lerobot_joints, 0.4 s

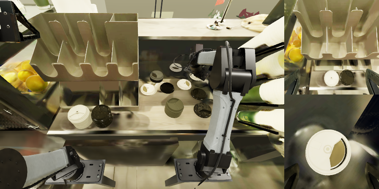R joints -7 128 96 -24 24 32, 538 -385 54, 46 -47 -75, -72 -69 -1, 98. L joints 28 69 121 -93 21 17, 207 289 439, 79 0 -61, 1 -100 0, 98. Camera -74 -3 548, 66 -2 -75, -1 -100 1
{"right_j1.pos": -6.9, "right_j2.pos": 128.4, "right_j3.pos": 96.1, "right_j4.pos": -23.6, "right_j5.pos": 24.3, "right_j6.pos": 31.8, "right_grip.pos": 100, "left_j1.pos": 27.8, "left_j2.pos": 68.7, "left_j3.pos": 120.7, "left_j4.pos": -92.8, "left_j5.pos": 21.5, "left_j6.pos": 17.4, "left_grip.pos": 100}

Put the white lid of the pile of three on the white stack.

{"right_j1.pos": -8.9, "right_j2.pos": 136.5, "right_j3.pos": 110.6, "right_j4.pos": -28.9, "right_j5.pos": 24.7, "right_j6.pos": 32.0, "right_grip.pos": 100, "left_j1.pos": 27.8, "left_j2.pos": 68.7, "left_j3.pos": 120.7, "left_j4.pos": -92.8, "left_j5.pos": 21.5, "left_j6.pos": 17.4, "left_grip.pos": 100}
